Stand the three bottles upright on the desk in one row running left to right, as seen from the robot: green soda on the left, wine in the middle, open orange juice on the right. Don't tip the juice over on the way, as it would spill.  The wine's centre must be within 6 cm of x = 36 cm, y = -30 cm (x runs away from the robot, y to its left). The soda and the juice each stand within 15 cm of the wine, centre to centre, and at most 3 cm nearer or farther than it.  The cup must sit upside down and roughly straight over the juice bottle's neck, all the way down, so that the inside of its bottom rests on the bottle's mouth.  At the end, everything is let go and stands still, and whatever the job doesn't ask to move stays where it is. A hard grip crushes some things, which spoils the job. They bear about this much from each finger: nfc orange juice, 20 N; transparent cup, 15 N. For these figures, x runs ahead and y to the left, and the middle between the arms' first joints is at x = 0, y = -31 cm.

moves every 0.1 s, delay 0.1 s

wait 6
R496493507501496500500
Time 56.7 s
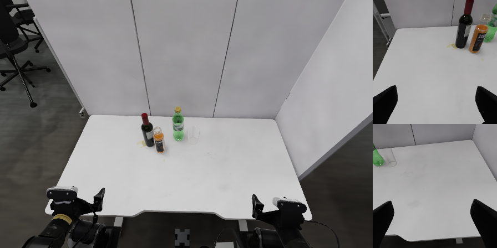C550 R571664307501550586599509494100 L415665314501553585600503497100

R491485514501493500500
R485475525502489501500
R481468532504486502500
R479468535504486502500
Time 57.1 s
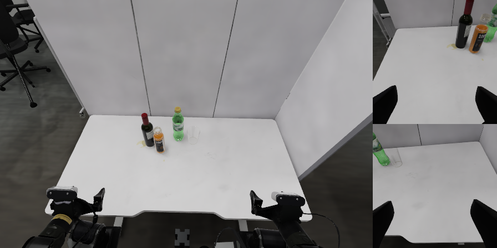C550 R568659313492550586599510504100 L415665314501553585600503497100

R478470535504486502500
R478473535504488502500
R477475535504488502500
R476477535504490502500
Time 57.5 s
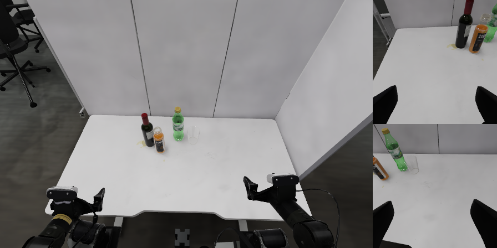C550 R562652322479548585598512517100 L415665314501553585600503497100

R476478536504490502500
R474481536504491502500
R473483536504491502500
R472485536504491502500
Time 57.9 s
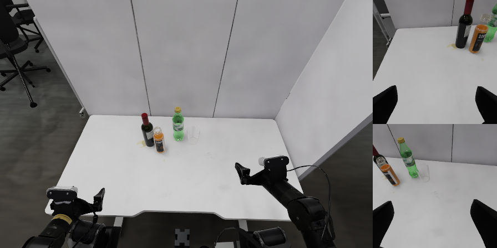C550 R553646335467546583594514530100 L415665314501553585600503497100

R472487536503492502500
R470490535503493502500
R469492535503493502500
R469494534503494502500
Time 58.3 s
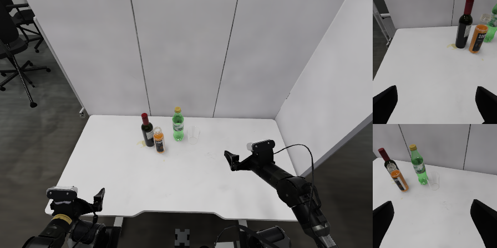C550 R545644345460545580591515538100 L415665314501553585600503497100

R469496534503494502500
R468499532503495502500
R467501531503495502500
R466503530503496501500
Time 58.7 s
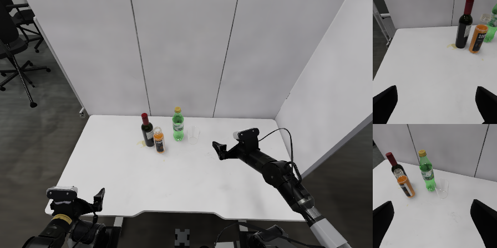C550 R533645356453543577588516545100 L415665314501553585600503497100

R466505530503496501500
R466507528503496501500
R466508527503497501500
R466511525503497500500
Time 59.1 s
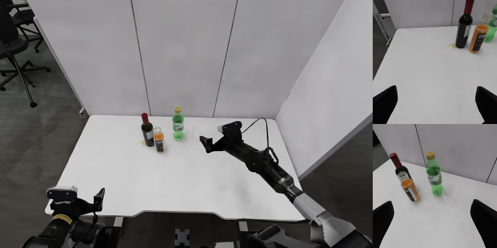C550 R522649365449543574585516549100 L415665314501553585600503497100

R466512524503498500500
R466515523503498500500
R466516522502498500500
R466518520503498499500
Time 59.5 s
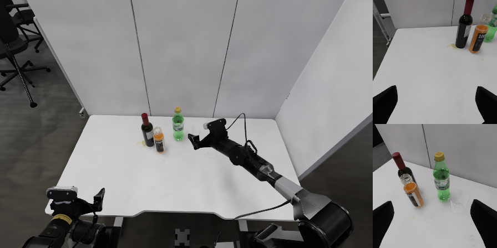C550 R512654371447543573584515552100 L415665314501553585600503497100

R467519518503499499500
R467521516503499499500
R468522515503499499500
R468523513503499498500
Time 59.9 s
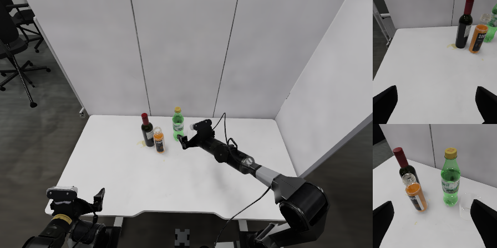C550 R500663377446544572583513555100 L415665314501553585600503497100

R469524512503499498500
R469526510503499498500
R470527509503500498500
R471528507504500497500
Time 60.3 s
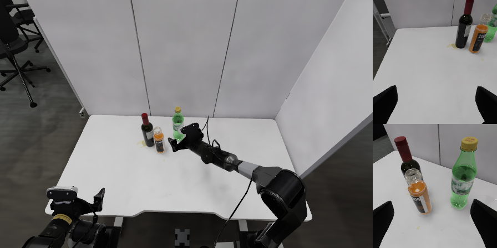C550 R489673379445545571582510557100 L415665314501553585600503497099

R472529506504500497500
R475528504504500497500
R479524503504500497500
R483519503504500498500
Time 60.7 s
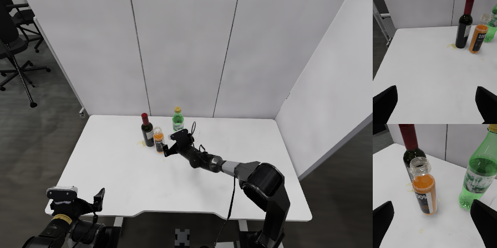C550 R481684380446545571581505558100 L415665314501553585600503497099

R490510503503501499500
R492508503
R493507503503501499500
R493508503
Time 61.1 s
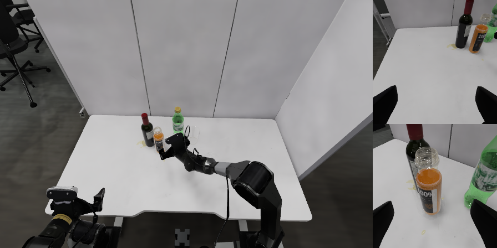C550 R478688380447545572582504558100 L415665314501553585600503497099

R494508502
R494506502502500499500
R495505502
R495505502
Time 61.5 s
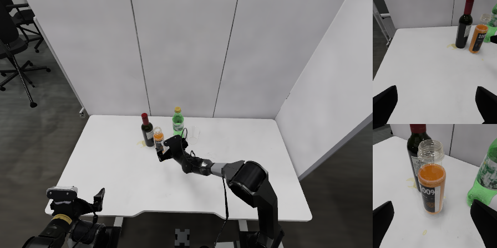C550 R476691380447546572581502558100 L415665314501553585600503497099

R495505502502500499500
R496503502
R498500503
R499498503
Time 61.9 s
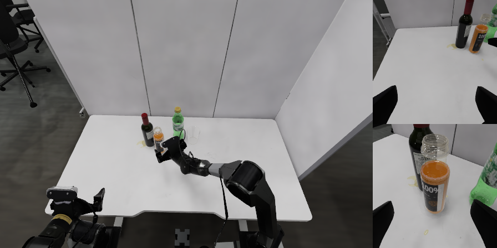C550 R475693379447546571581501559100 L415665314501553585600503497099

R500498503
R500498503
R500498503
R500499503
hold
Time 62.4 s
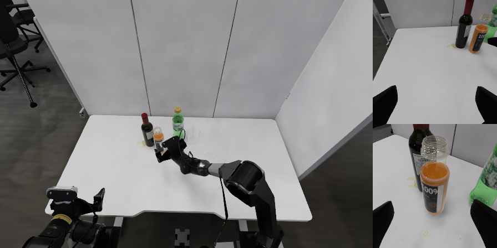C550 R474693380448545572581501558100 L415665314501553585600503497099

hold
hold
hold
R494504509500500500495
R487508518500500500495
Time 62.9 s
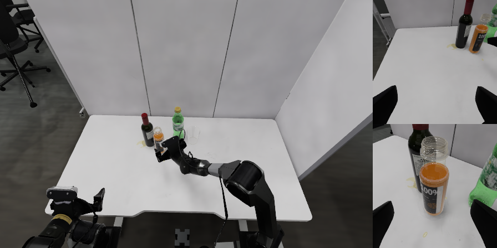C550 R474693381448545573581500558098 L415665314501553585600503497099

R482512523500500500495
R484514522499500499495
R487514519498500499495
R492511512498500499495
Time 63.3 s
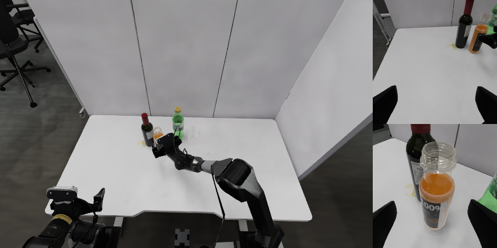C550 R468696388448543574581500558091 L415665314501553585600503497099

R494510509498500499495
R494509508498499499495
R494509508498499499495
R495508507498499500495
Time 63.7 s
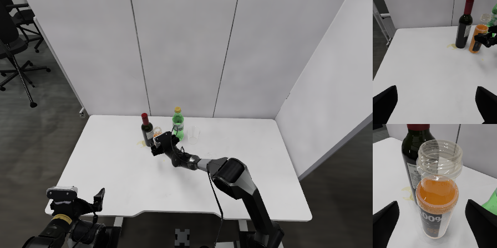C550 R465698392448543574581499558084 L415665314501553585600503497099

R496507506498500500495
R496507506498500500495
R496507506498499499495
R496507505498499499495
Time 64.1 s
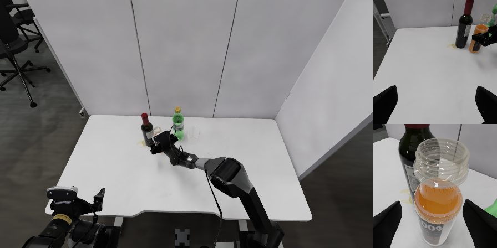C550 R464700394448543574582499558077 L415665314501553585600503497099

R498506503498499499495
R500504501498499500495
R501503500498500500495
R501502499498500500495
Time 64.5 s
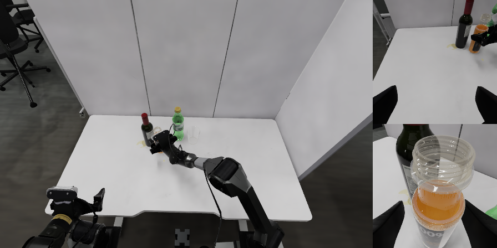C550 R463701395448543574582499558070 L415665314501553585600503497099

R500502499
R500502499
R500502499
hold
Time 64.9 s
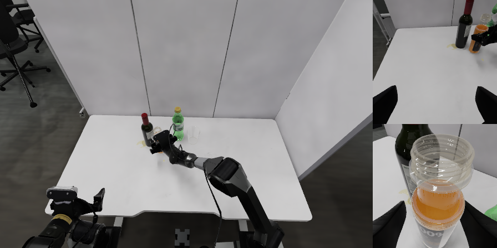C550 R463701395448544573582500558068 L415665314501553585600503497099

hold
hold
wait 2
R500500500500500500495
R500500500500500500495
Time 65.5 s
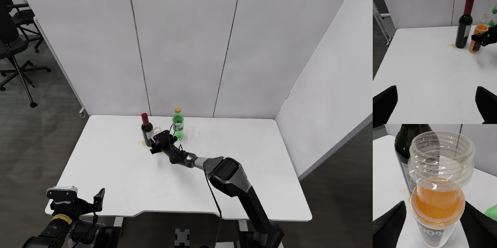C550 R463701395448544573581500558065 L415665314501553585600503497099

R500500500500500500495
R500500500500500500495
R499500499500500500495
R499500499500499500495
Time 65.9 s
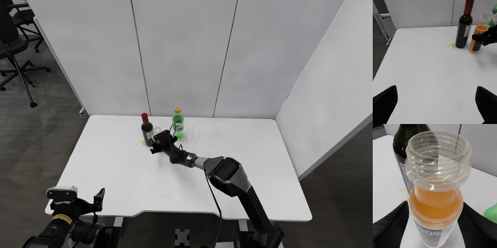C550 R464701395448544573582500558059 L415665314501553585600503497099

R499500499500499500495
R499500499500499500495
R499500499500499500495
R499500499500500500495
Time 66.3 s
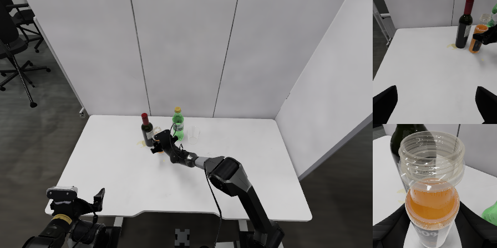C550 R464701396448544573582500558054 L415665314501553585600503497099

R499500499500500500495
hold
R499496499500500500507
R500492499
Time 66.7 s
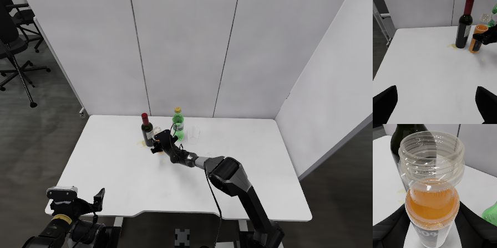C550 R464701396448544573582500558053 L415665314501553585600503497099

R504480497
R508468496
R507469497
R505471502503501502500
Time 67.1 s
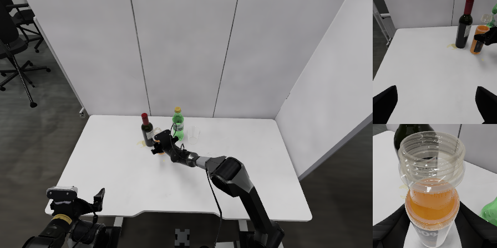C550 R465700393448549570581501559053 L415665314501553585600503497099

R503473506504502503500
R502475507504502503500
R502476507504502503500
R501475507505502503500
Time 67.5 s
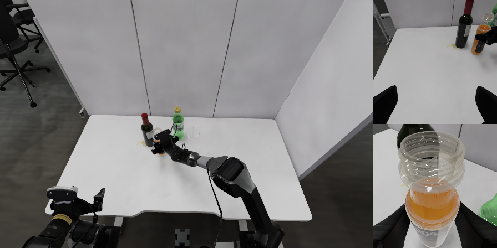C550 R465699392448549570581501559053 L415665314501553585600503497099

R501477506505502503500
R501483506504502502500
R501490505503502501500
R501495503
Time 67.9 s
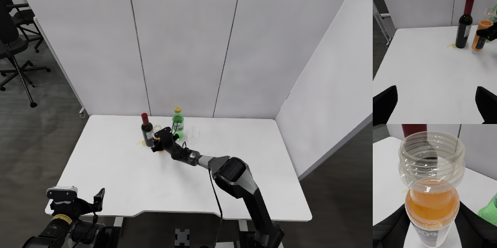C550 R465694394448546572581500558053 L415665314501553585600503497099

R500499501
R500500501
hold
hold
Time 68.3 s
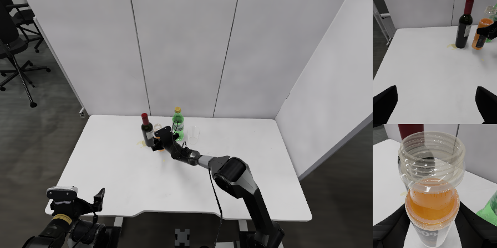C550 R466694394449545573582500558053 L415665314501553585600503497099

hold
hold
R507500497 L503492506499501500500
R515499494500501500500 L505484512498502500500
R521498491 L509474522497504501500
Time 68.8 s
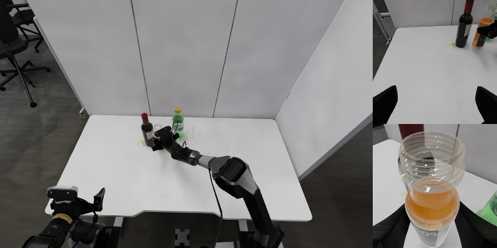C550 R467693393449545573582500558053 L415665315501555583600504497099

R525498492 L512466529498505500500
R522498494500501500500 L512470527500505500500
R524498494500502500500 L513473529500505499500
R526498492 L514474532499505499500
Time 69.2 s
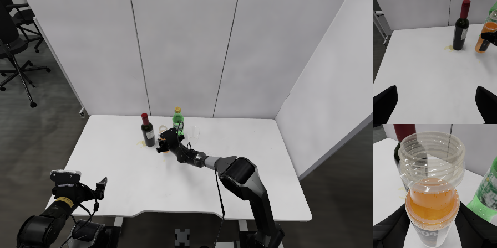C550 R474692390449545573582500557053 L418657323503558581600504493099

R530498491500502500500 L515475537499505499500
R531499490 L516476540499505499500
R531499490500502500500 L516479541499504499500
R531499490500502500500 L516481542499504499500
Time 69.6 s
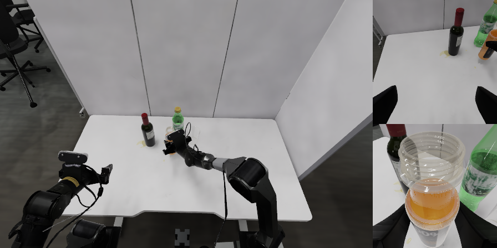C550 R483691387451546574583500555053 L422650334507562578599504488099

R531500490501503500500 L517484543499504499500
R531500490 L517486544499504499500
R531501490 L517490544499504499500
R531501490500502500500 L517492544499504499500
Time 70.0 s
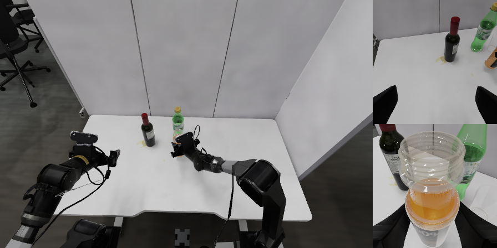C550 R491690384452545575584500553053 L427648346509565576599504485099

R531501490 L517495544500504499500
R531502490500502500500 L518497544500504499500
R531502489 L518499544500504499500
R531502489500502500500 L518501544500504498500
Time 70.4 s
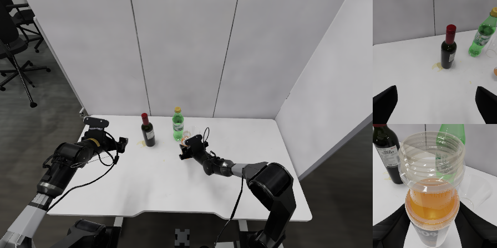C550 R502689380454546576586500552053 L432649361511568572598503482099

R530503489 L518504544499503498500
R530503489501502501500 L518505543500503498500
R529508489 L517508542500503499500
R528512489500502500500 L518510541500503499500
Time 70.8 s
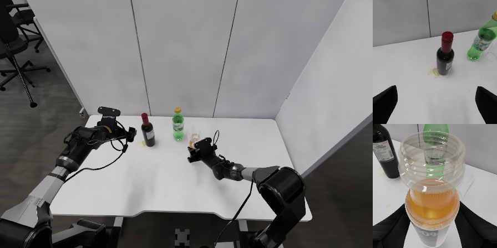C550 R512689376456545578587500550053 L437653374513571569598502479099

R521518491 L517510538
R515520494 L515509533501502498500
R510520495 L513507528501502498500
R506517497 L510502519
